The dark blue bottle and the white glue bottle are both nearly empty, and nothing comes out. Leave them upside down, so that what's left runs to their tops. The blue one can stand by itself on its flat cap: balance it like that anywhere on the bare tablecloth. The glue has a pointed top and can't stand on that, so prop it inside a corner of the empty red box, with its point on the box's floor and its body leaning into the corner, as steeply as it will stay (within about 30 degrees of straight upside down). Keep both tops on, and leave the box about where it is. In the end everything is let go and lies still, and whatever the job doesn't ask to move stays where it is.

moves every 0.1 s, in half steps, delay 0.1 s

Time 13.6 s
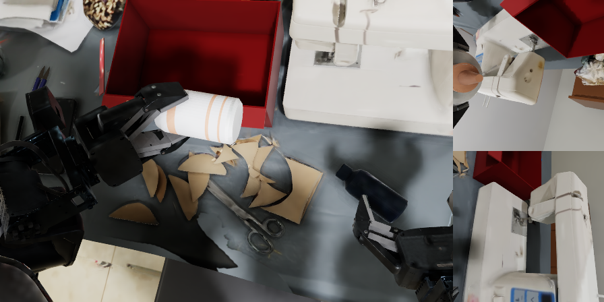C573 R533633270489544589599514505107e508612145 L469610291581527551508407536055e381632199

R424428567533506537500e501522520
R427420563530508546500e502524522
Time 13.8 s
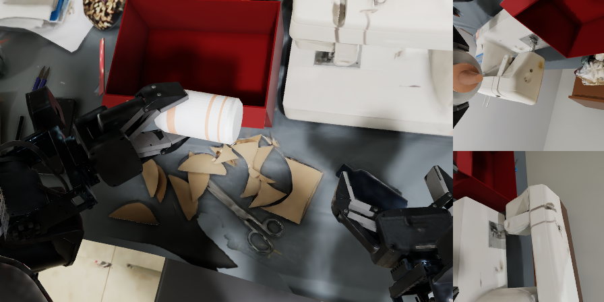C573 R526626277487532594597525505107e508614146 L469610291581527551508407536055e381632199

R434418556527512550500e502524524
R443422546523514555500e500522522
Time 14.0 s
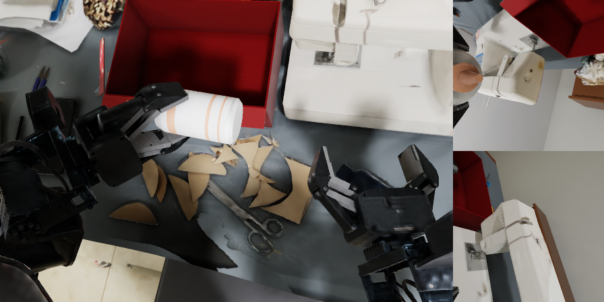C573 R520620282486522596593536505107e508615148 L469610291581527551508407536055e381632199

R445432538516512562500e500522522
R450448531507510566500e500522526
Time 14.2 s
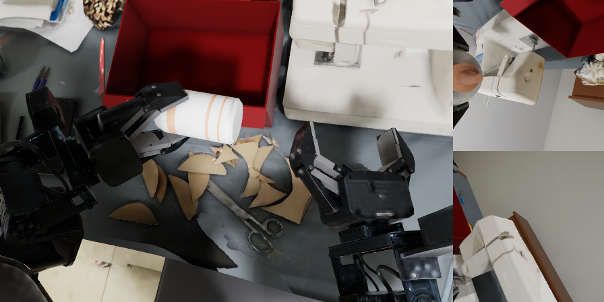C573 R514610288489510599581559503107e508618151 L469610291581527551508407536055e381632199

R453462524499506567500e502522526
R450478518491504566500e502520524
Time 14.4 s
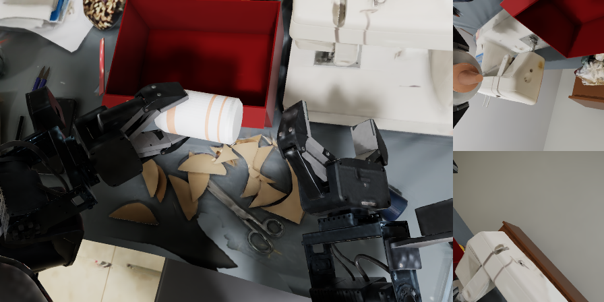C573 R510606290491506599569572501107e508620153 L469610291581527551508407536055e381632199

R447494513482500564500e500518524
R436506507478494562500e500518522
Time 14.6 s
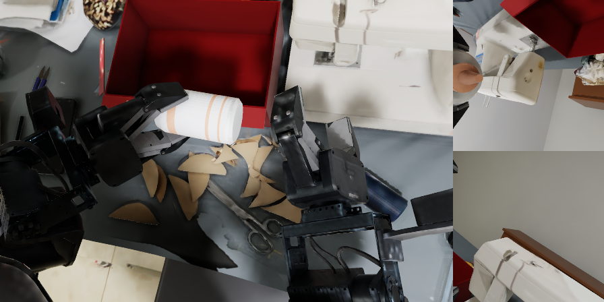C573 R505604292492509599544590495107e508622155 L469610291581527551508407536055e381632199

R433514501475490557500e499516520
R428520496472486551500e501514520
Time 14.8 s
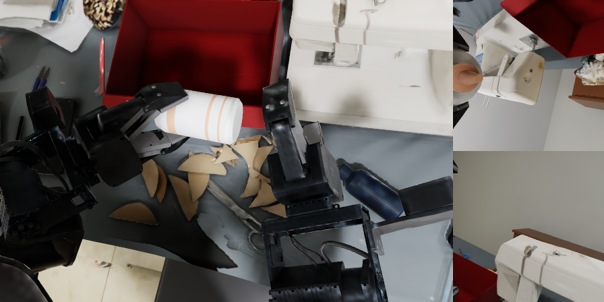C573 R498605292487516598523597488107e508623158 L469610291581527551508407536055e381632199

R430520491473484545500e501512518
R431518487476482537500e501510516
